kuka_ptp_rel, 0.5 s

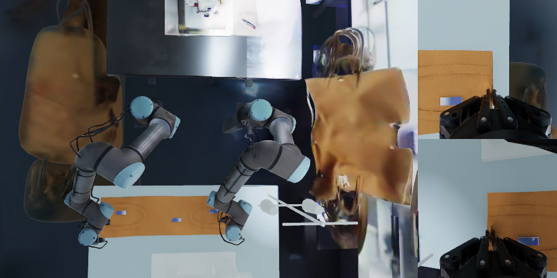R joints 244 -57 100 -129 -81 155, -614 -201 52, 0 -16 -99, 1 99 -16, 9. L joints -122 -53 96 -137 -98 -211, -615 569 52, 1 15 -99, 0 99 15, 9. Camera -221 70 1548, 5 -8 -100, 1 -100 8

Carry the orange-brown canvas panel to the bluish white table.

R: PTP_REL {A1 0.04, A2 0.73, A3 0.35, A4 -1.08, A5 0.00, A6 0.04}
R: GRIP(0.1)
L: PTP_REL {A1 -0.07, A2 0.75, A3 0.28, A4 -1.05, A5 0.01, A6 -0.07}
L: GRIP(0.1)
